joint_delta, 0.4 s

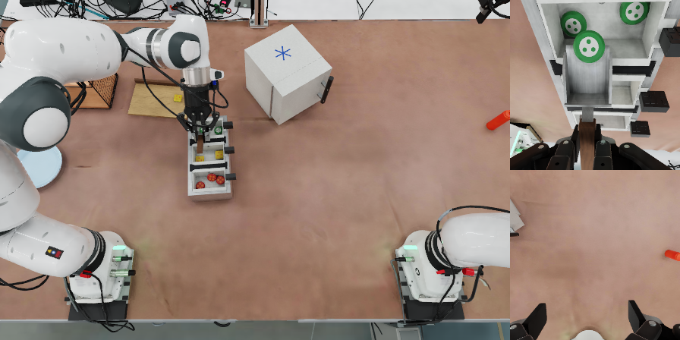R joints 1 -12 -2 -99 0 85 -5, 474 -533 502, -4 0 -100, 7 -100 0, 89. L joints -21 25 -13 -107 -15 96 -32, 342 203 157, -66 0 -75, 5 -100 -5, 19. Camera -90 27 1044, 34 0 -94, 0 -100 0

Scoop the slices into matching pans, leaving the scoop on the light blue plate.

L508523497526475481505481
